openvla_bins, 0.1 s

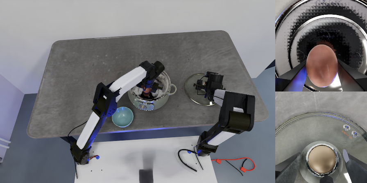R 416 -38 1013, 20 -20 96, 97 20 -16, 64. L 54 -15 986, 0 33 94, 93 35 -12, 42. Camera 908, -2 -51 -86

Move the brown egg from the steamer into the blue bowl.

128 128 128 128 128 128 186 127 125 120 128 129 125 100
